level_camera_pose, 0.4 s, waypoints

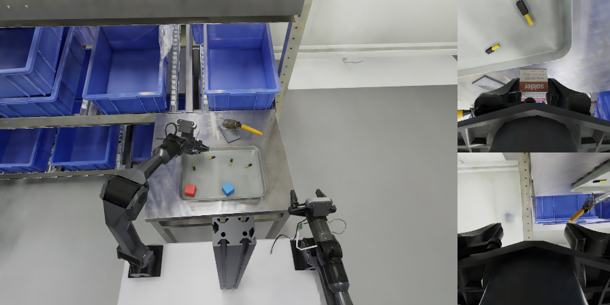R 295 836 367, -7 27 96, -100 -5 -6, 79. L -137 857 592, 14 82 55, -97 1 23, 30. Camera 942, 1 84 55, 100 -1 0
R574709342493527596400495494079 L466714398514582555403501523030

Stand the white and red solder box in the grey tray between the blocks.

L481717363504582557400499507023
